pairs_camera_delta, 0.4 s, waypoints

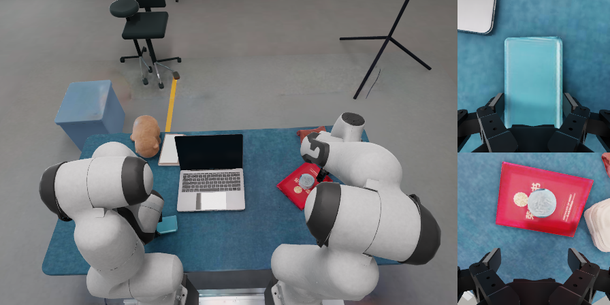R 390 83 1113, 3 57 82, 65 -64 42, 85. L -306 314 1189, 22 52 82, 16 81 -56, 71. Camera 1164, -2 -57 -82

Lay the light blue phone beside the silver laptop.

R: position x=+0 y=+0 z=+0 grip=+1 | L: position x=+32 y=-34 z=-32 rotation rx=+0.0 ry=+4.0 rz=+5.4 grip=-26
